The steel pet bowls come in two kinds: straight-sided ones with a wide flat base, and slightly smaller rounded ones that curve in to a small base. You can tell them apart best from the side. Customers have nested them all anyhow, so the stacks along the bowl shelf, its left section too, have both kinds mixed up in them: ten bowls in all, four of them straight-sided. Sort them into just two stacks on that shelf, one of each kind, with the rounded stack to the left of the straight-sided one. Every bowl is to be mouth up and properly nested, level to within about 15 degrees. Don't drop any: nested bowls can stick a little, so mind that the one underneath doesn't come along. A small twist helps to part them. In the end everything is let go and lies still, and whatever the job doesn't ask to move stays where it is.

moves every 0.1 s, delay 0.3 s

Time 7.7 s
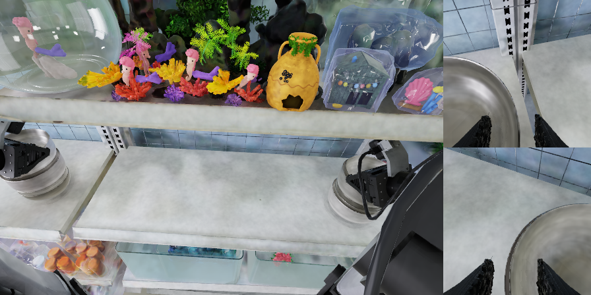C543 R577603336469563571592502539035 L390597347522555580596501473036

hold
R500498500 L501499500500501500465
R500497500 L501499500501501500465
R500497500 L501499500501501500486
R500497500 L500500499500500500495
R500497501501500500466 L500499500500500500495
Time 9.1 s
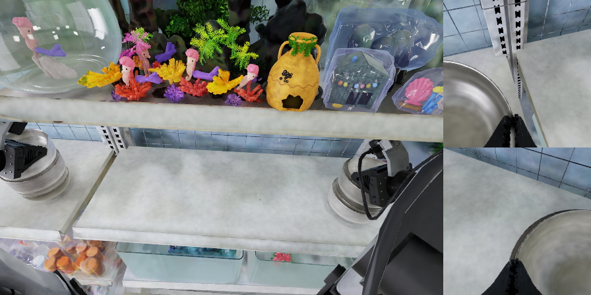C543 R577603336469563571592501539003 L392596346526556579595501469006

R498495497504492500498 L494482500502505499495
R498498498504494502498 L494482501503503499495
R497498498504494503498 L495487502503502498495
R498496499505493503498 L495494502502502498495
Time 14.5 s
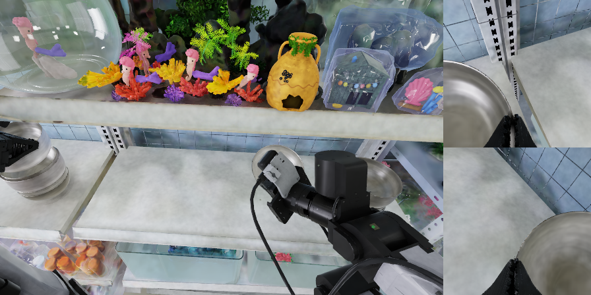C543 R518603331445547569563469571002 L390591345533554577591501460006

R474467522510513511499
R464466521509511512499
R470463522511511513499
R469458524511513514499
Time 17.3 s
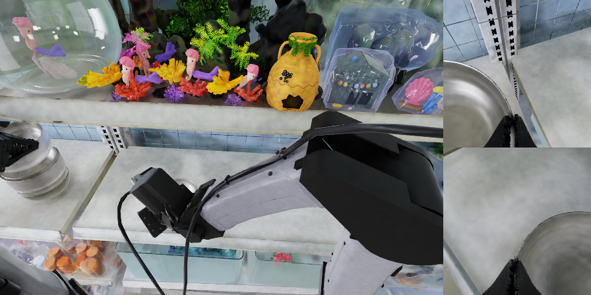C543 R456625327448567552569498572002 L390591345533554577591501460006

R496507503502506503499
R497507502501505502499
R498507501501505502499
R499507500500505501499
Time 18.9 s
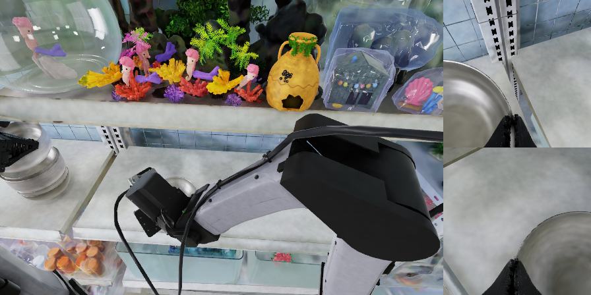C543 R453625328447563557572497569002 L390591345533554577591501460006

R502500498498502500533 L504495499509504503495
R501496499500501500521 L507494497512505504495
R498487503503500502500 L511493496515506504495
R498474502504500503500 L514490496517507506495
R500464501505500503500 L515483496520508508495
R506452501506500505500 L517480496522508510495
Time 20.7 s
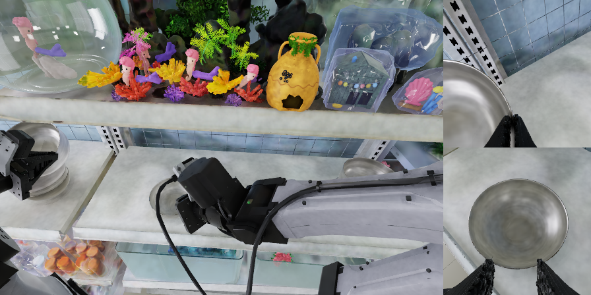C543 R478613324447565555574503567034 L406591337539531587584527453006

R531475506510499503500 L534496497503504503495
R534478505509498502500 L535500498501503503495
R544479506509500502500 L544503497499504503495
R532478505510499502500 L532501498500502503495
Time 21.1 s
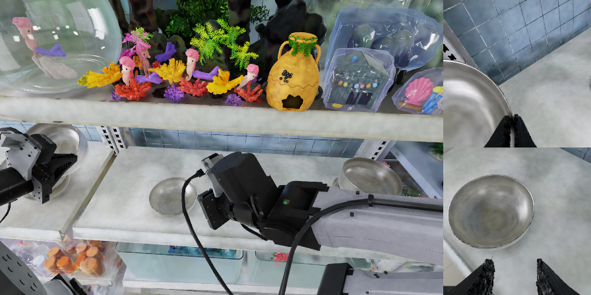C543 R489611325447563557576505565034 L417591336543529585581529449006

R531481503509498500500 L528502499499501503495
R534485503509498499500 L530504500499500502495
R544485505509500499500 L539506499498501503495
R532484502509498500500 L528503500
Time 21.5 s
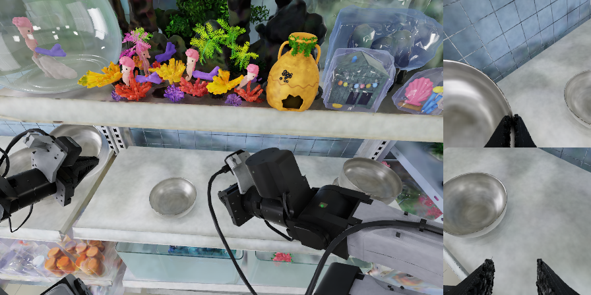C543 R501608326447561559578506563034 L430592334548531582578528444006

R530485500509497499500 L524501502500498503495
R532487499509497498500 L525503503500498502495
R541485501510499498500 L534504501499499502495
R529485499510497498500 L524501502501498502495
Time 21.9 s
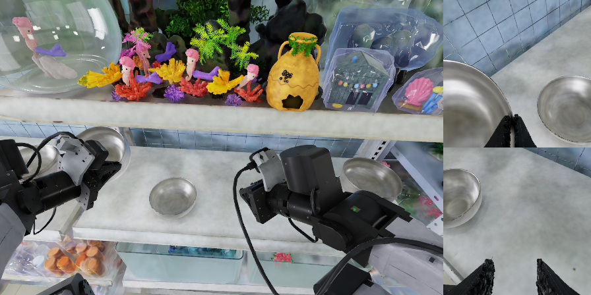C543 R513607328450561562581507559034 L442594333552535578575525439006

R526486497509495497500 L522499504502496502495
R528484496510495496500 L524500506503495501495
R538481499511499495500 L533501505503497501495
R526476500513496495500 L522496506505496501495
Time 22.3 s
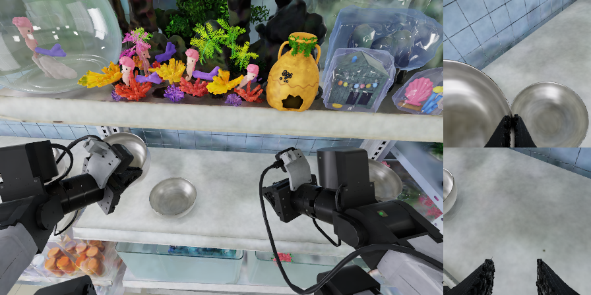C543 R525607329455561565585508552034 L453596331556540573572521434006

R523472500514494494500 L519493509506494500495
R526473501513494493500 L523491509507493499495
R537475501512498492500 L534492506506496498495
R527477501512495491500 L526490508507495497495
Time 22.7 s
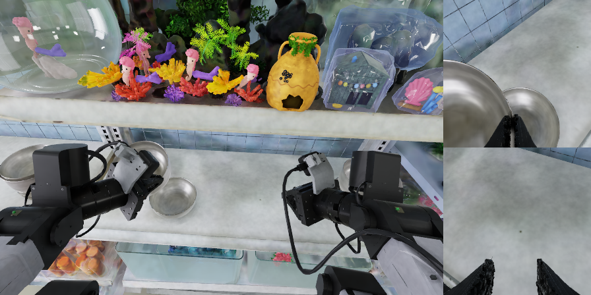C543 R538608327458563566588510547034 L465600329558545568569516430006

R524477500512493491500 L523490511506493496495
R527476499512494491500 L526492510506492496495
R537476500512497491500 L535494507505494495495
R528478500512496490500 L529490507506494494495
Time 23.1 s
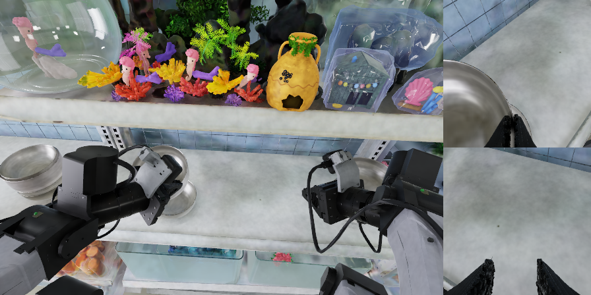C543 R549606327462562568591510541034 L476601327561547564566515426006

R526479499512494490500 L526490510506492493495
R529479498511494490500 L529488510506492492495
R538477498510497490500 L538490507505493492495
R529480499509495490500 L532485508506493491495
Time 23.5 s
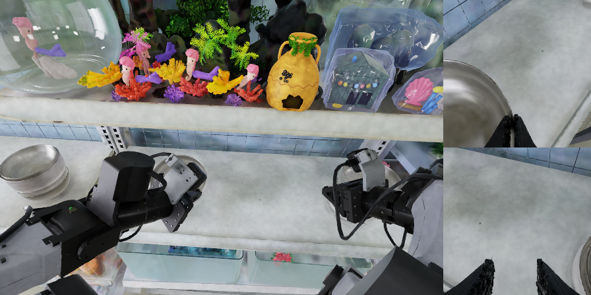C543 R560604327464561570592511538034 L487607324561553559564511424006

R523481498509495490500 L532481511507492490495
R522480497509495491500 L536479512506492489495
R528481497508497492500 L543483509505493490495
R522483497507497492500 L537481508505494489495
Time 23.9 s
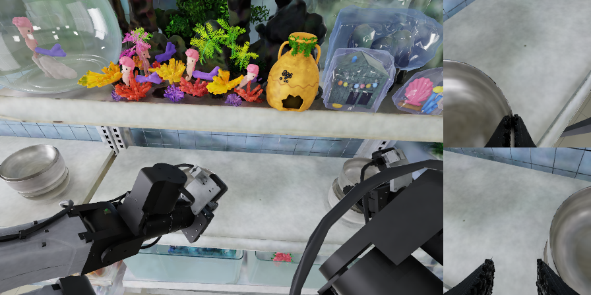C543 R571602327465560572593511536034 L496613321560558555563508423006

R510484498507496492500 L536483509505493489495
R501485499507496492500 L538485508504493489495
R499486500506496492500 L539487507504493489495
R500486500506497493500 L537490506503493489495
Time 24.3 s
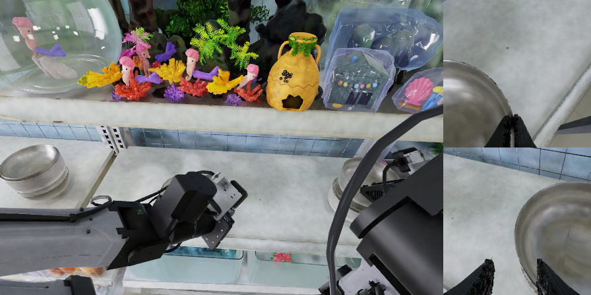C543 R580601326466559574593509536034 L506618319559561552564504423006

R500486500505498493500 L532492507503493490495
R500486500505498493500 L527492508503493491495
R500488500505498494500 L524491509504493491495
R500490499504499495500 L522486509505494490495
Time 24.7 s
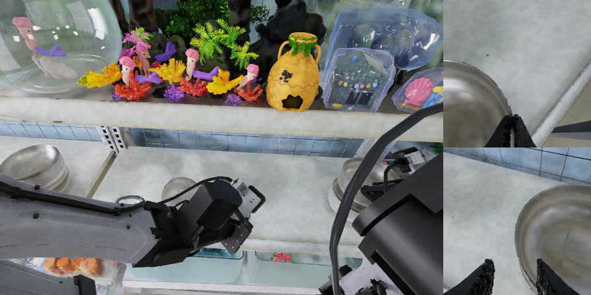C543 R580600326465558574592508538034 L516622318559563551564501424006

R500494499502499497500 L519490508505495491495
R500497500 L514491506505495492495
L510495504504496494495
L507498503503497496495
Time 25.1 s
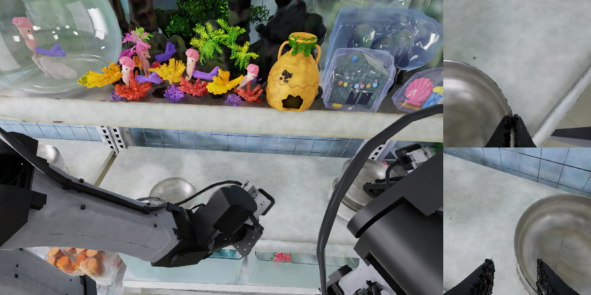C543 R580597326467557575592502539034 L521624318559563551566498425006

L505501502502498497495
L504505500502498498495
L502508499
L501508498
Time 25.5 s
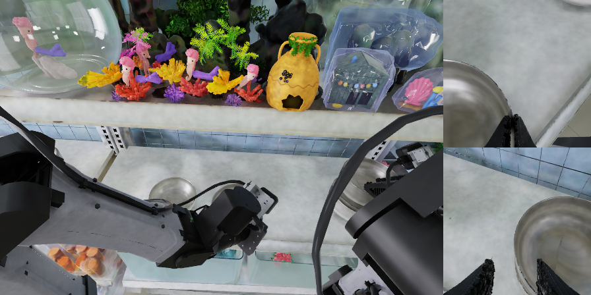C543 R580597326467556576592501540034 L523624319560560553568498426006

L499508497
L498508496
L497508496
L497509496
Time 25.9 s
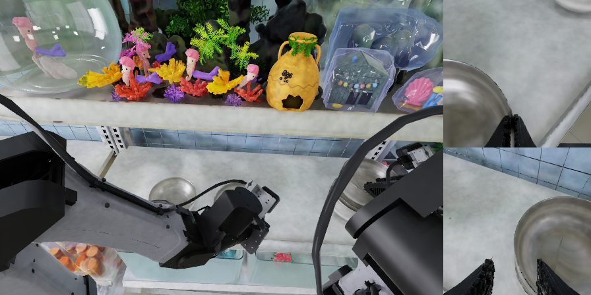C543 R580597326467556576592501540034 L524624320560558555568498427006

L497508496
L497508496
L496509496
L496508497
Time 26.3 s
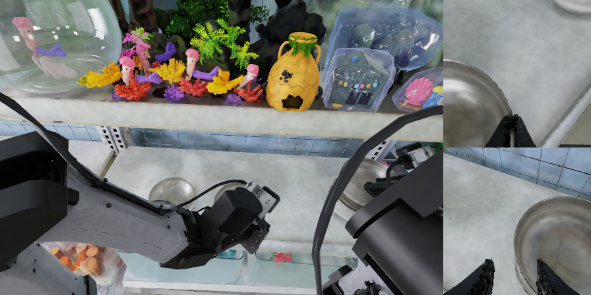C543 R580597326467556576592501540034 L525624320561557555568498427006

L496508497497500502495
L496509497497500502495
L496509497497500502495
L496509497497500502495
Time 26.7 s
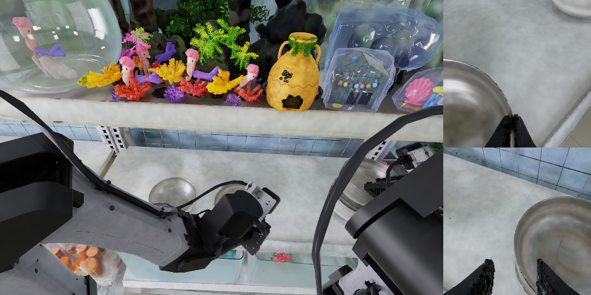C543 R580597326467556576592501540034 L525623320561556557569499428006

L496509497497500503495
R496505509499500499500 L496505497497500503529
R492509518497500499500 L496500497497500503529
R490513523497500498500 L496499498498501503521
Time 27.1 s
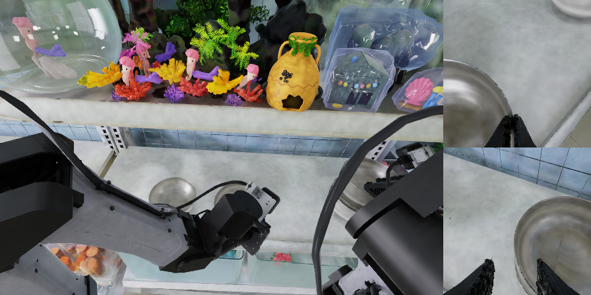C543 R580597326467556576592501540034 L525623320561555557569499428006

R493519522495502499500 L498495499
R500524517495504499500 L498481499
R504526513495505498500 L497469499
R506526508496505497500 L493456500503500498500
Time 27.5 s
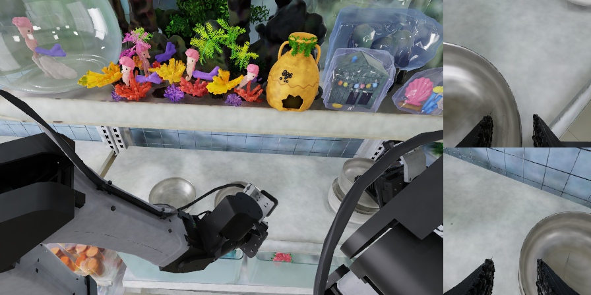C543 R576597331465557574590500543034 L523626319559560555570497428033

R505524506496503496500 L491445503504498496500
R505517504498502496500 L482445507504497496500
R505512503498501496500 L475448512504495497500
R505510501499501497500 L474451513504495497500
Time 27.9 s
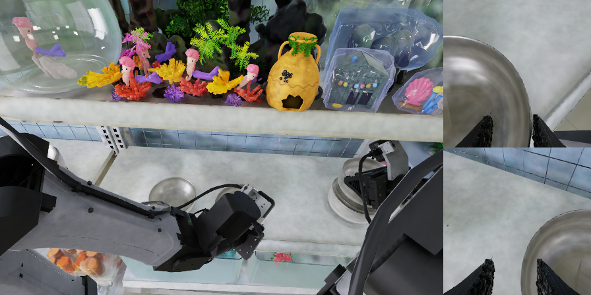C543 R574603335466560572591504540034 L520624317556563553570498429033

R503510501 L468457517504494498500
R502510500 L464461516504495498500
R502510500 L460463516504495498500
R501508500 L470468512505497498500
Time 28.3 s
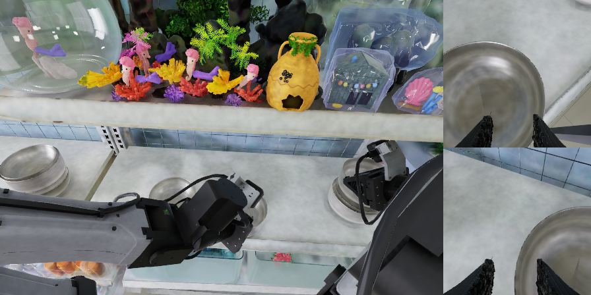C543 R575604335467561572592503539034 L513617317554564554572498431033

R501505500 L468475509505498500500
R501504500 L465480509505499501500
R500502500 L457478512505497501500
L468476510506499500500
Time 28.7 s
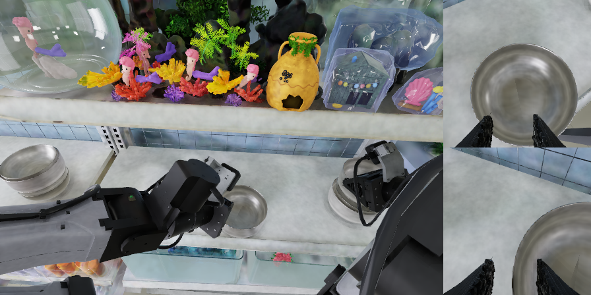C543 R575606336469562572592501539034 L501610321550564558578496438033

L470476508506500500500
L467479507506500501500
L458478510506498500500
L469478507507500500500
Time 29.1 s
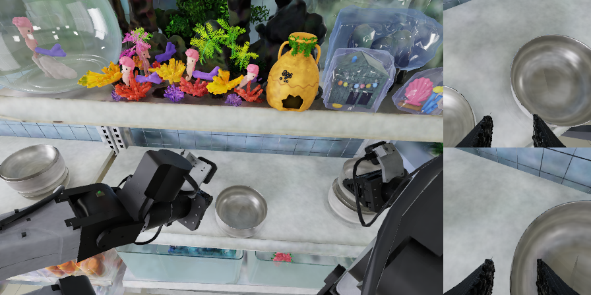C543 R576606336469562572592500539034 L490608324545565561582496443033

L470480505506501501500
L468481505506501501500
L459480508507499501500
L471478506508501501500
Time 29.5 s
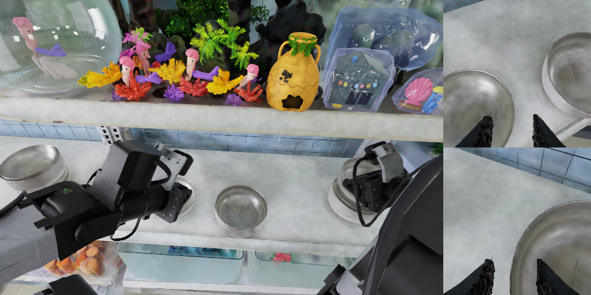C543 R576607336469562572592501539034 L477607326541567562586495449033

L474479504508503502500
L470479505508502502500
L460476509509499502500
L472474507511501502500
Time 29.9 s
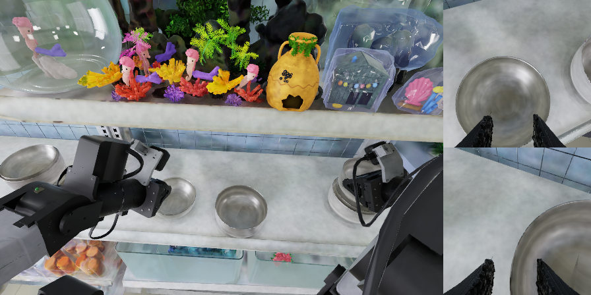C543 R576607336469562572592501539034 L465607328536569563590494456033

L475471507512503503500
L472469509512503503500
L461467511512500503500
L472467511512502504500
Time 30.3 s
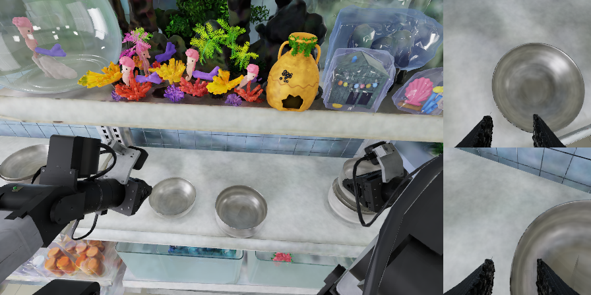C543 R576607336469562572592501539034 L453609329531571563593492463033

L474468511512504505500
L470470511511503505500
L459469513511500506500
L470469512511502506500
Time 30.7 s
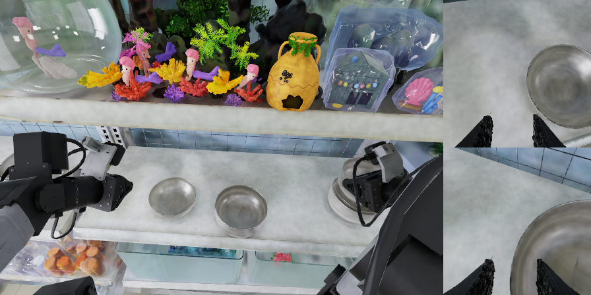C543 R576607336469562572592501539034 L442607330527570567595492470033

L471469511511504507500
L468469511511503507500
L457468513510500508500
L468470511510502508500
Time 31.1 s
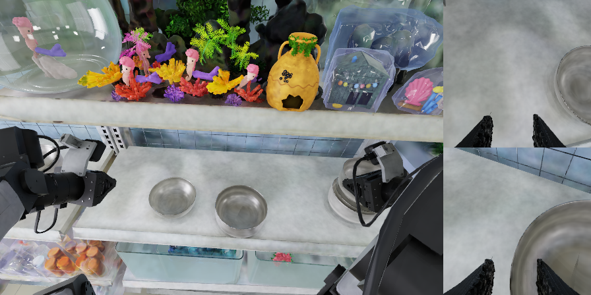C543 R576607336469562572592501539034 L432607332524570567596490475033

L468470511510503508500
L465471510509502508500
L455470512508500508500
L466471510508502508500
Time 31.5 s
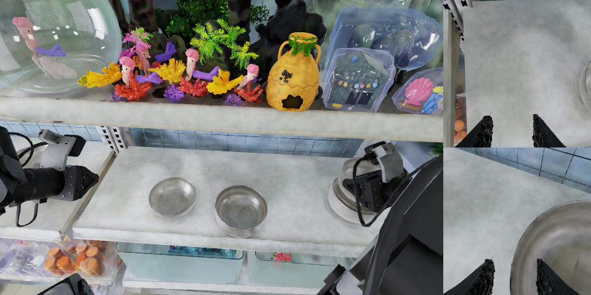C543 R576607336469562572592501539034 L421606334521570568598490480033

L466471510508502508500
L465472509507502508500
L460472510507500508500
L464472509507501508500
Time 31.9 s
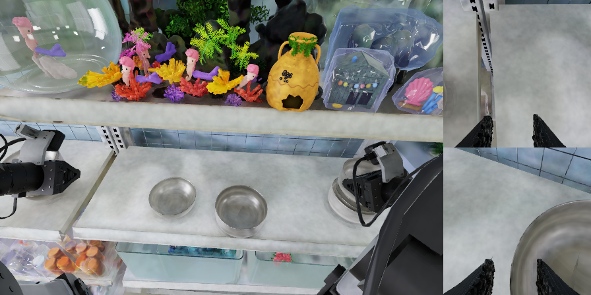C543 R576607336469562572592501539034 L409604336518570569598490485033

L471473508507502508500
L475473507506502508500
L479474506506502508500
L481475505506502508500
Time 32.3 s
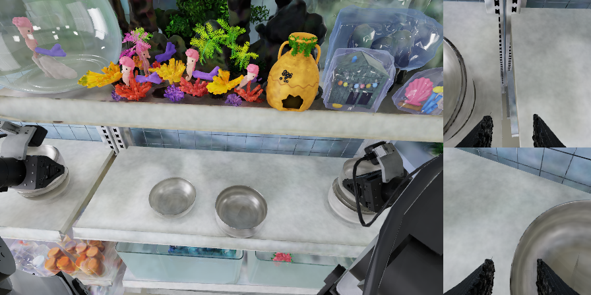C543 R576607336469562572592501539034 L399603338515571569599490489033

L483476504506502507500
L483476504506502507500
L483475504506502508500
L483475504506502508500
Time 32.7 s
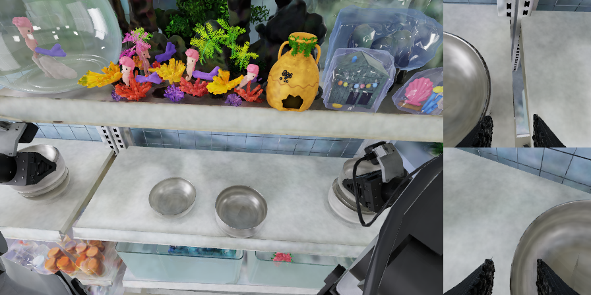C543 R576607336469562572592501539034 L395603339514571569599491490033

L484475504506503508500
L487476503506503507500
L490476502506503507500
L492476502506503507500
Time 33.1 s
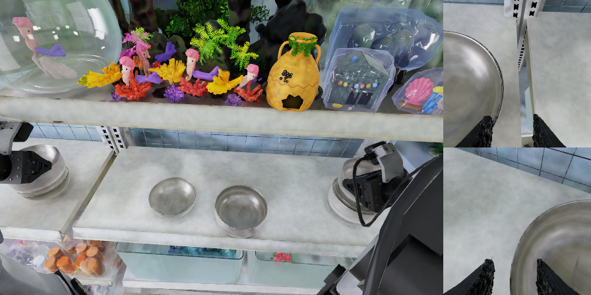C543 R576607336469562572592501539034 L391602340513571569599491491033

L493476502506503507500
L492476502507503508500
L492475503507503508500
L494478502506503507500
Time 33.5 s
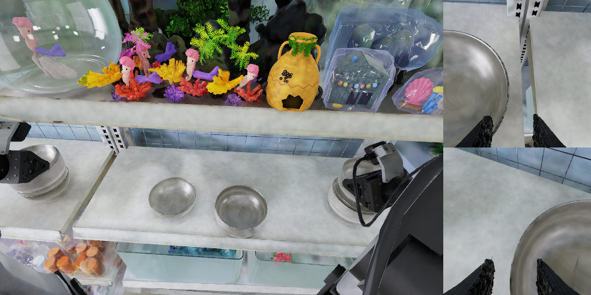C543 R576607336469562572592501539034 L390603340513571569599491492033

L497483502504502505500
L501489500503502503500
L501493499
L501495499
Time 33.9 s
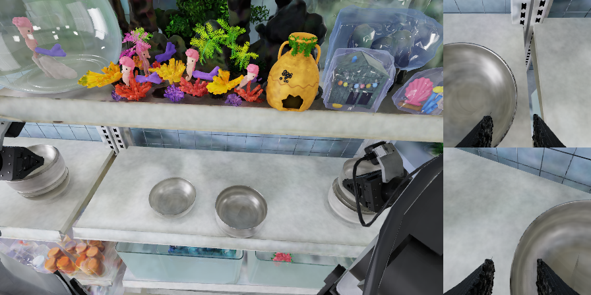C543 R576607336469562572592501539034 L388599341511569571599495489033

L500498500
hold
hold
hold
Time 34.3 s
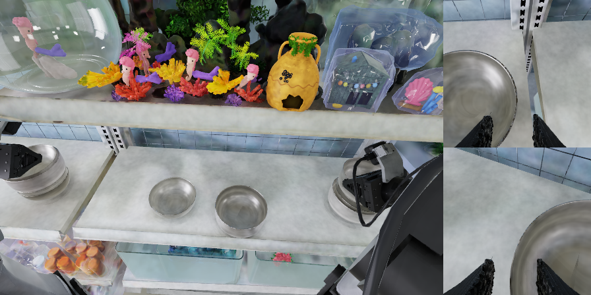C543 R576607336469562572592501539034 L388597340511568573599498488033

R500500500500500500466 L501505508502499501500
R500500500500500500466 L502510517505499502500
R500500500500500500487 L502516522506499503500
L503521523506499503500
L500521520505499503500
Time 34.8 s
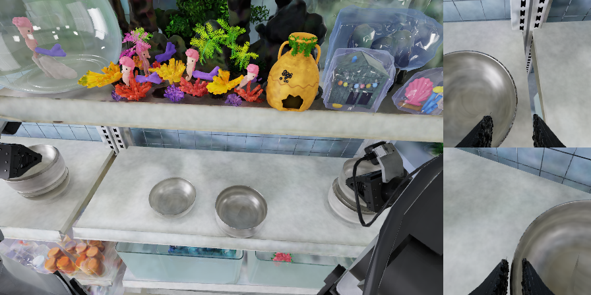C543 R576607336469562572592501539008 L388597341510567573599498488033

L497522517503498502500
R499499497499497500498 L496523513501498502500
R497498495500494500498 L497526511
R498497494500492501498 L498525508
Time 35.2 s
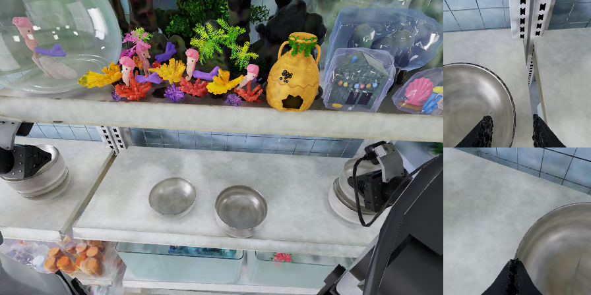C543 R576606336469562572592501539003 L390600346509563577599501487033

R497495493501491501498 L498522506498498499500
R498492493502491502498 L498519504498498499500
R497490493502492503498 L499519503497498499500
R498487496503494503498 L499520502497498499500
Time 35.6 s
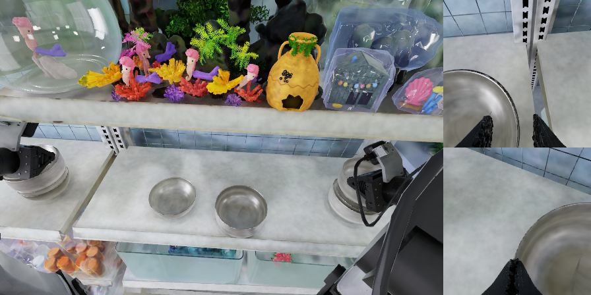C543 R575606336466562571590500543003 L389602348508562578599503487033

R499484497505497503498 L500520502497498499500
R500482499506498502498 L500517502497498499500
R502481500507499502498 L499509502
R503481502507499501498 L497502501
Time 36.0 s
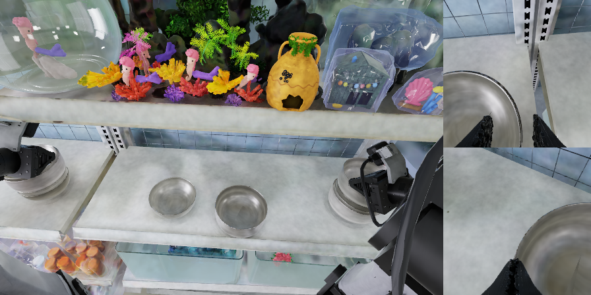C543 R575606334460562567587503549003 L389603348508562578599503488033

R502484502506500501498 L498500500
R502485503506500500498
R502486503506499500498
R503487503506499500499
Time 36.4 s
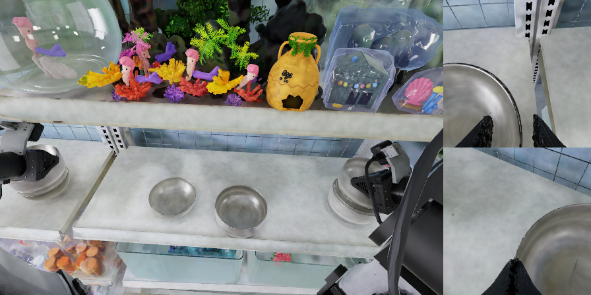C543 R575604333458560568587504550003 L389607349507563577599502489033

R503487503506500499499
R504487503505500499499
R503489503505500499499
R502491502504499499499
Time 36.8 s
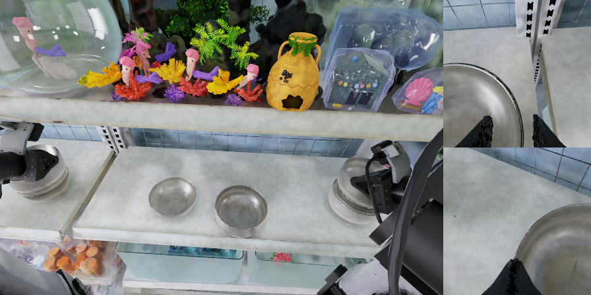C543 R575604333457559568587505550002 L389607349507563577599503489033

R500495501
R499498500
hold
hold
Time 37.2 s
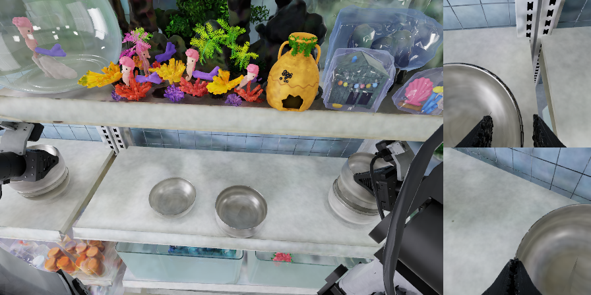C543 R576601334458557571587502550002 L389607349507563577599503489033

hold
R497497499502500497499 L501500500500500499467
R495493498505499494499 L501500500500500499467
R488489496509498490499 L501500500500500499486
